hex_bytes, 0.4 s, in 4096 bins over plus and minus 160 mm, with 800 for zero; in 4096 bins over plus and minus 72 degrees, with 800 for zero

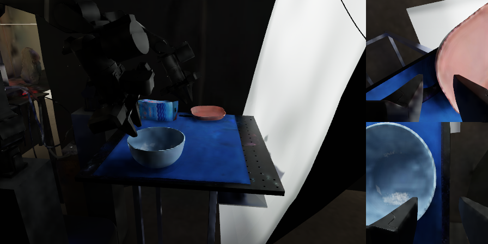R -105 212 508, 35 92 18, -10 23 -97, 33. L 20 298 1001, 44 87 -21, 77 -49 -40, 25. Camera 354, 0 37 93, 100 0 0

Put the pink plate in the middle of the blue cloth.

8008008008008008009BC7F3804957800800800BCD
